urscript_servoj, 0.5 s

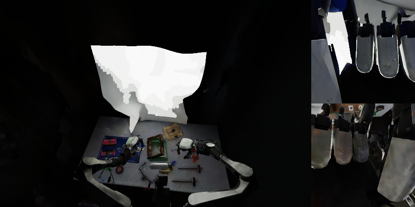R joints -40 -38 59 -65 44 10, 327 -197 136, -59 52 -62, -69 -72 6, 35, tips 44 102 70, 47 42 76, 26 76 6, 41 75 -7, 54 72 -21. L joints 50 -58 55 -39 -47 57, 435 109 81, 5 -95 -31, 100 5 3, 22, tips 46 -94 67, 45 -46 69, 25 -71 7, 30 -78 -18, 50 -69 -22. Camera -42 23 1209, 64 -3 -77, -3 -100 1
servoj([-0.6902, -0.6663, 1.0366, -1.1430, 0.7603, 0.1814]) # right
rq_move(163) # right
set_thumb([0.044, 0.102, 0.070]) # right
set_index([0.047, 0.042, 0.076]) # right
set_middle([0.026, 0.076, 0.006]) # right
set_ring([0.041, 0.075, -0.007]) # right
set_little([0.054, 0.072, -0.021]) # right
servoj([0.8709, -1.0109, 0.9679, -0.6722, -0.8194, 0.9926]) # left
rq_move(195) # left
set_thumb([0.046, -0.094, 0.067]) # left
set_index([0.045, -0.046, 0.069]) # left
set_middle([0.025, -0.071, 0.007]) # left
set_ring([0.030, -0.078, -0.018]) # left
set_little([0.050, -0.069, -0.022]) # left

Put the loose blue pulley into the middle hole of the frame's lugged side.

servoj([-0.7556, -0.8225, 1.0611, -1.1062, 0.5833, 0.2725]) # right
rq_move(147) # right
set_thumb([0.044, 0.101, 0.069]) # right
set_index([0.047, 0.043, 0.076]) # right
servoj([0.8778, -1.0193, 0.9662, -0.6724, -0.7979, 1.0035]) # left
rq_move(255) # left
